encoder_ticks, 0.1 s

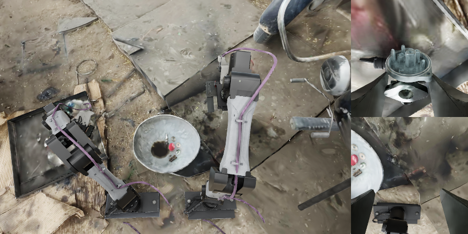R joints -11 86 109 -88 -5 -11, 274 -203 297, 43 1 -90, 3 -100 0, 87. L joints 42 115 83 -54 9 67, 269 415 33, 15 -7 -99, -42 -91 0, 53. Camera -111 -36 954, 48 1 -88, -3 -100 -2
1928,3028,3289,1049,1993,1924,87,2532,3351,2987,1429,2149,2809,53

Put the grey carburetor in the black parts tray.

1928,3028,3289,1049,1993,1924,87,2532,3351,2987,1429,2149,2809,87
